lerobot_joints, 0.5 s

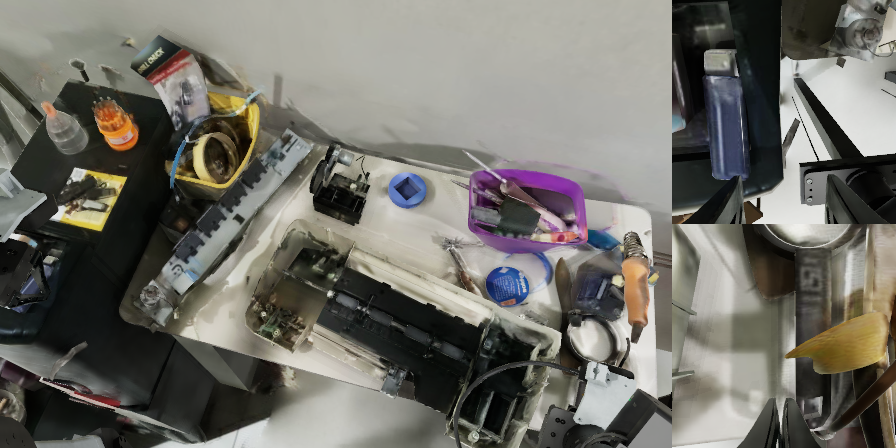R joints -24 59 24 -24 -7 -18, 231 -320 55, 51 -10 -85, -9 -99 6, 5. L joints 43 83 86 -94 6 45, 179 382 219, 6 -8 -99, -4 -100 8, 41. Camera 57 -33 816, 44 12 -89, 25 -97 0
{"right_j1.pos": -23.7, "right_j2.pos": 59.4, "right_j3.pos": 24.0, "right_j4.pos": -23.8, "right_j5.pos": -6.9, "right_j6.pos": -17.9, "right_grip.pos": 5, "left_j1.pos": 43.0, "left_j2.pos": 83.3, "left_j3.pos": 86.1, "left_j4.pos": -93.6, "left_j5.pos": 5.9, "left_j6.pos": 45.1, "left_grip.pos": 42}

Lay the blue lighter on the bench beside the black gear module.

{"right_j1.pos": -24.5, "right_j2.pos": 61.3, "right_j3.pos": 23.1, "right_j4.pos": -19.3, "right_j5.pos": -8.5, "right_j6.pos": -18.8, "right_grip.pos": 5, "left_j1.pos": 45.6, "left_j2.pos": 81.3, "left_j3.pos": 87.8, "left_j4.pos": -90.8, "left_j5.pos": 6.2, "left_j6.pos": 48.3, "left_grip.pos": 41}
